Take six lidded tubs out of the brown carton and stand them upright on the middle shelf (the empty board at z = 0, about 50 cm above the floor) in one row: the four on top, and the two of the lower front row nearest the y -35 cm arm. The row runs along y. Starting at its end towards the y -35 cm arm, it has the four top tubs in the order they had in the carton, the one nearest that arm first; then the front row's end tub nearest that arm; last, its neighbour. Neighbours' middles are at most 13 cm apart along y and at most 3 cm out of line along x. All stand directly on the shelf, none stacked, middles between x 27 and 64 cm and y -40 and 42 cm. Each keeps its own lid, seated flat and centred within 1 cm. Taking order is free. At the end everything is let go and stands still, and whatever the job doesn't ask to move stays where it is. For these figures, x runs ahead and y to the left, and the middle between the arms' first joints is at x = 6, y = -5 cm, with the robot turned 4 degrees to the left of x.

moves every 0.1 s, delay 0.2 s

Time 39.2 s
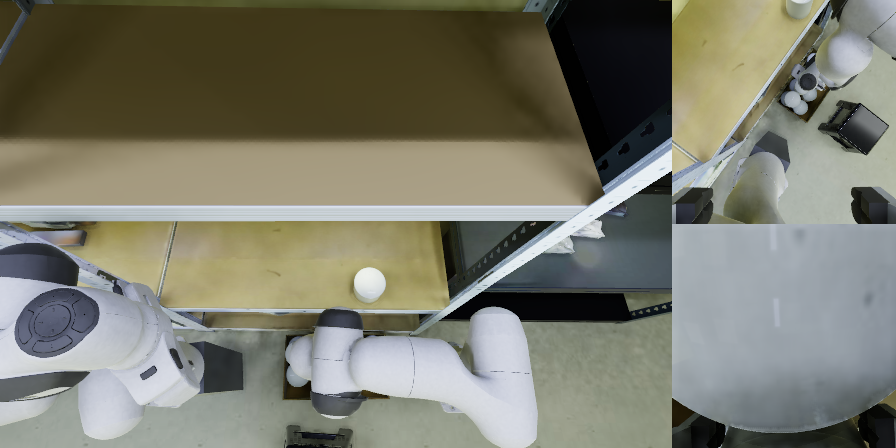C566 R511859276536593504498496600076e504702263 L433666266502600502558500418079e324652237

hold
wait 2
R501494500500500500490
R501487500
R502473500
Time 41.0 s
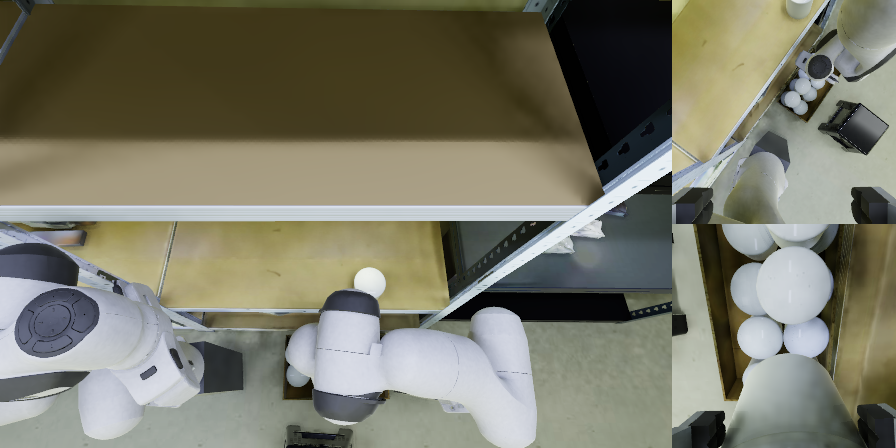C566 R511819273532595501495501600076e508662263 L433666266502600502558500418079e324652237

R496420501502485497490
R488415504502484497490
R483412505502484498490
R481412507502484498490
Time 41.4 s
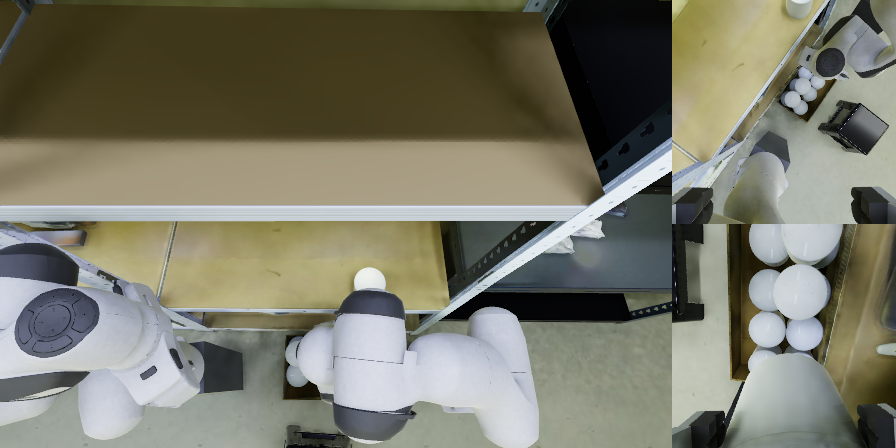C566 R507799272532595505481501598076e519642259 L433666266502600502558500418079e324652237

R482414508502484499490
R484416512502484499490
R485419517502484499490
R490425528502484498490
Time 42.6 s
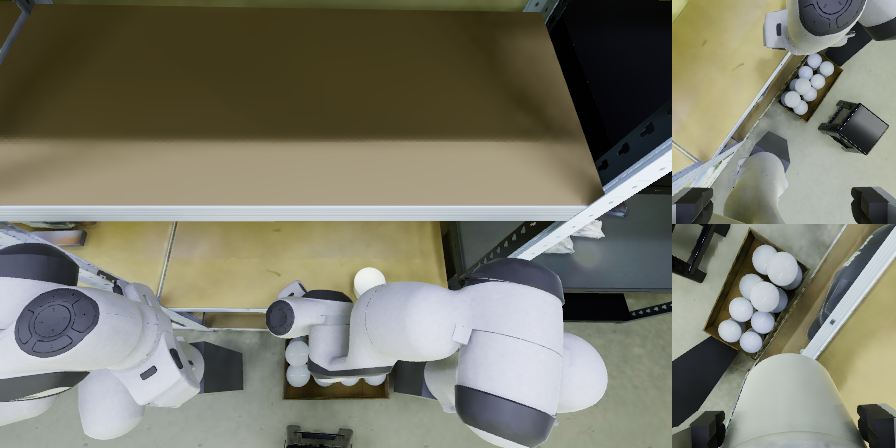C566 R494751296526595518442500581076e555614263 L433666266502600502558500418079e324652237

R505495536502494499490
R504503534502496499490
R503510528502497499490
R503515526502498499490
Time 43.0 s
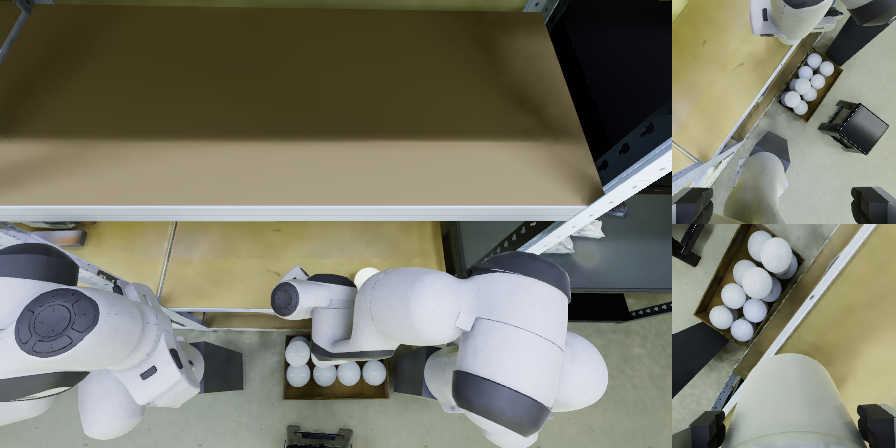C566 R496749307526595520437501578076e555615265 L433666266502600502558500418079e324652237

R502517525
R501515523
R500513521503499499490
R499508516
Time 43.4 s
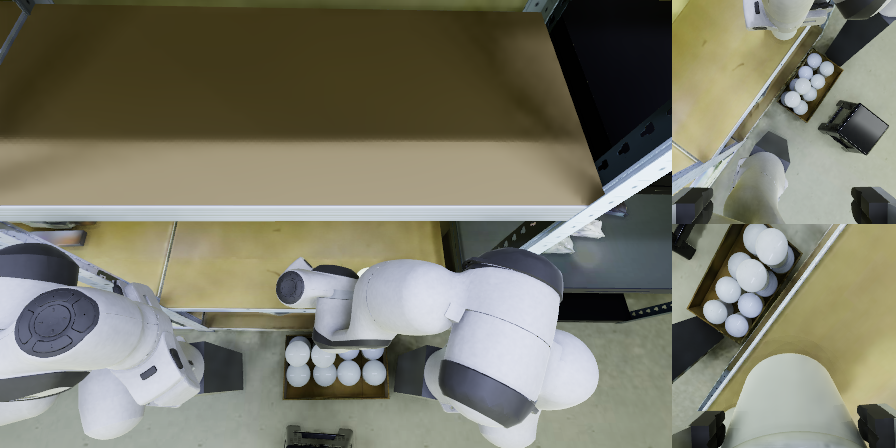C566 R498753312526595520436501577076e553616266 L433666266502600502558500418079e324652237

R499508511
R499508507
R499510506
R499511506
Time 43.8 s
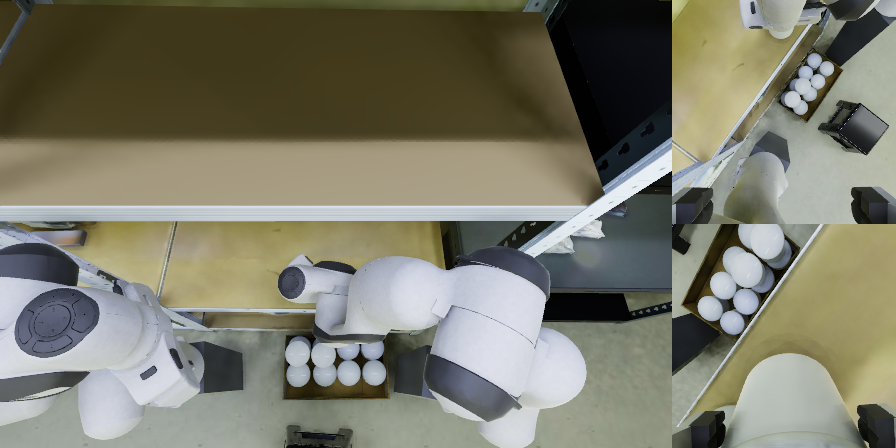C566 R498756315526594520436501577076e550617268 L433666266502600502558500418079e324652237

R499512506
R499509506
R498506506
R498503505
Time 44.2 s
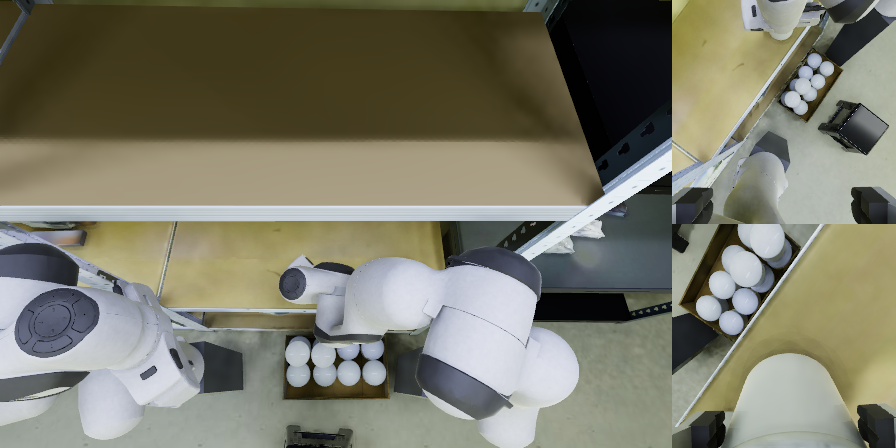C566 R498758315526594520435501576076e548618268 L433666266502600502558500418079e324652237

R498502505
R499502505
R499502505
R499501504
R499501503
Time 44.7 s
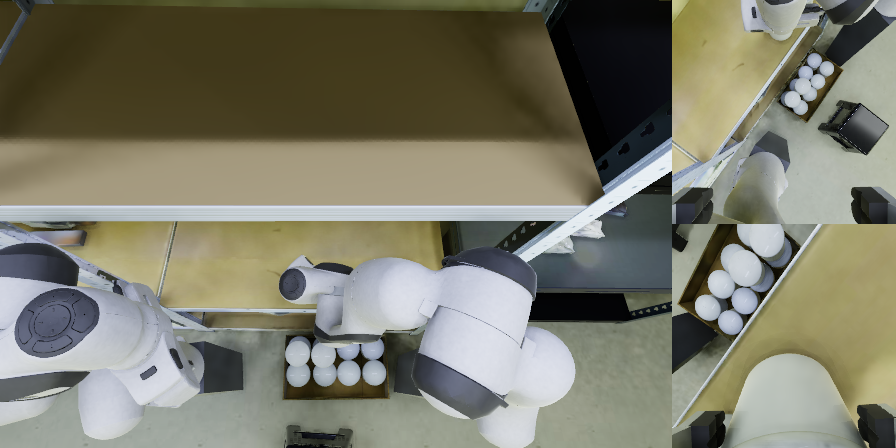C566 R498759315526594521435501576076e547619268 L433666266502600502558500418079e324652237

hold
hold
hold
R500500498
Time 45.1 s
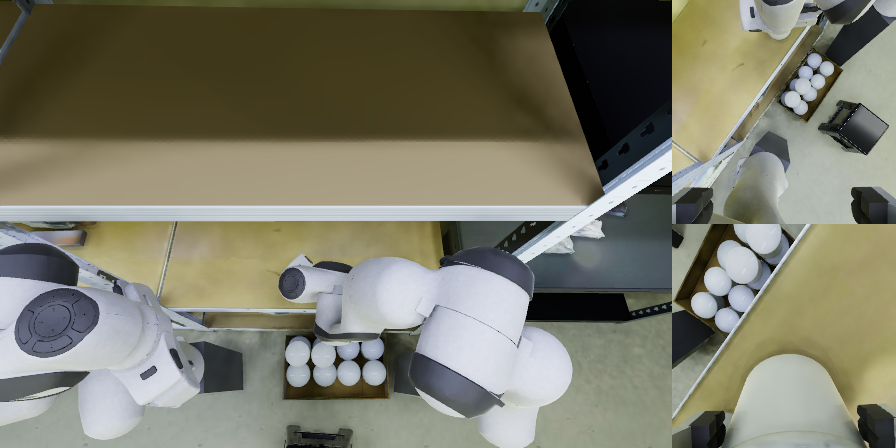C566 R498759317526594522435500576076e546619268 L433666266502600502558500418079e324652237

hold
hold
hold
hold
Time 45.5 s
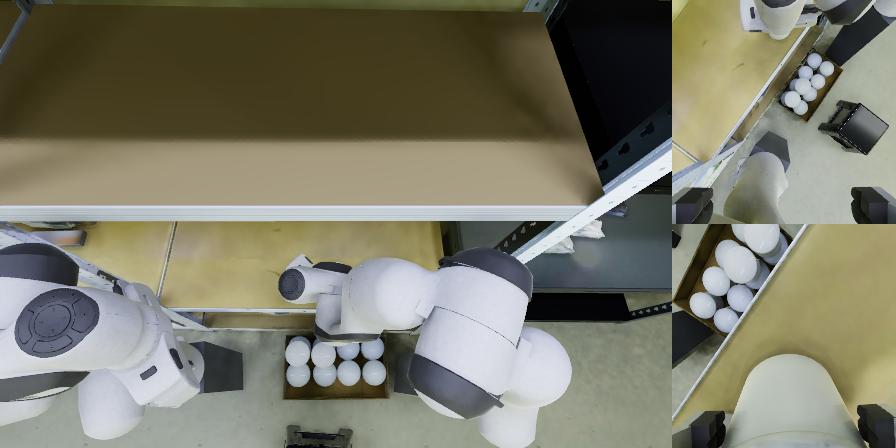C566 R498759317526594522435500576076e546619268 L433666266502600502558500418079e324652237

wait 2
R499500498499500500514
R497499496
R493499493
R489498489
R486498480
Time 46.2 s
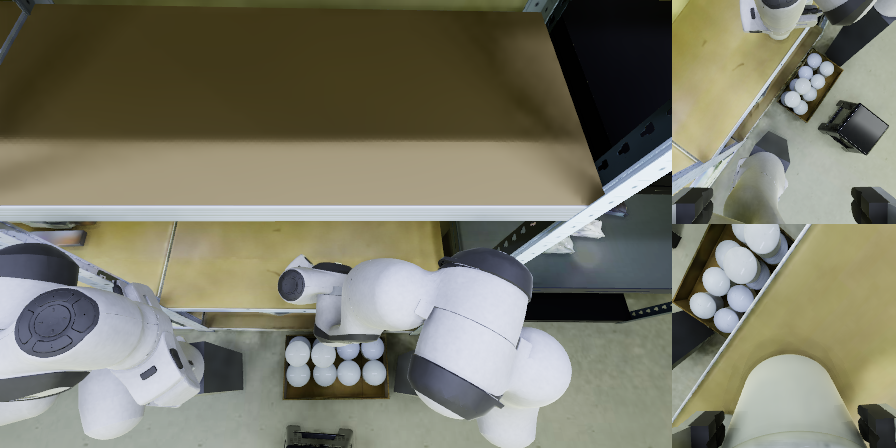C566 R498759316526594523435500576077e545619267 L433666266502600502558500418079e324652237

R484499471
R488506462
R491512456
R496515458
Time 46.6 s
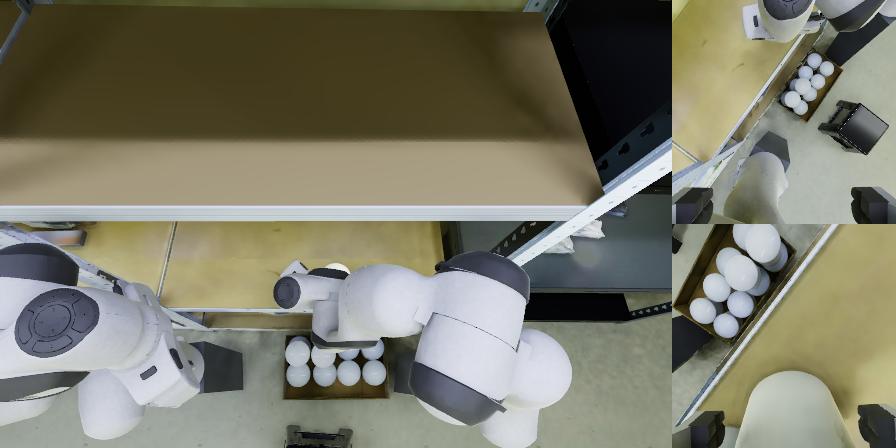C566 R494759312525594523434498575077e545620266 L433666266502600502558500418079e324652237

R500520457
R502522457
R501524456
R501519466
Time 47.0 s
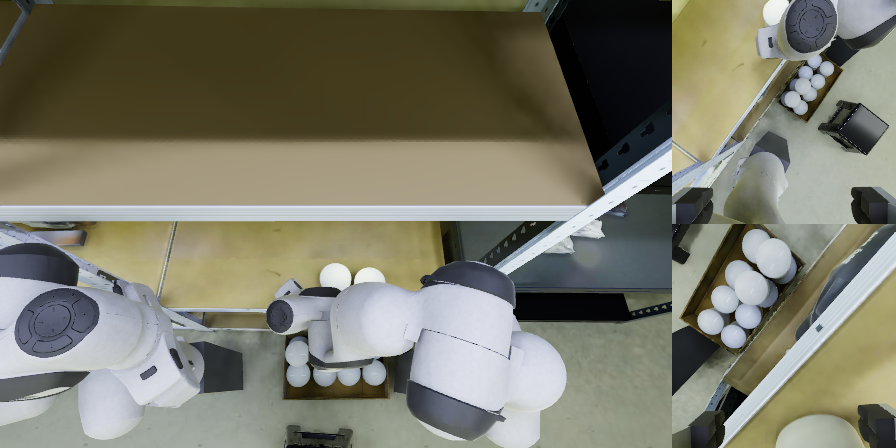C566 R491763300525594524434499575077e542621262 L433666266502600502558500418079e324652237

R500522467
R500524466
R499528462
R499523470
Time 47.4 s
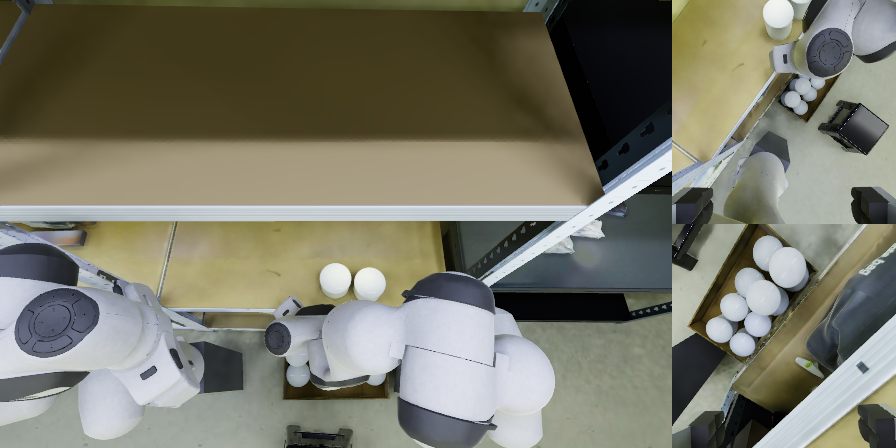C566 R491770289526594524434499575077e537624259 L433666266502600502558500418079e324652237

R498527470499509500500
R497531471499516500500
R495527477499516500500
R494533478499518500500
